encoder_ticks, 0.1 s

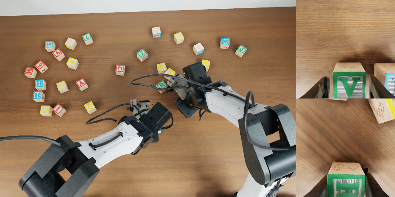R joints 18 108 59 -24 -7 -21, 352 -110 18, 22 21 -95, 65 -76 -1, 29. L joints -46 102 52 -27 -15 -44, 261 36 25, 32 2 -95, 2 -100 -1, 40. Camera 32 18 912, 36 0 -93, -3 -100 -1
2254,3277,2717,1773,1972,1807,29,1525,3208,2636,1740,1880,1542,40

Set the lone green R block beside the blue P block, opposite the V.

2256,3187,2720,1741,1969,1800,16,1532,3115,2637,1706,1883,1559,39
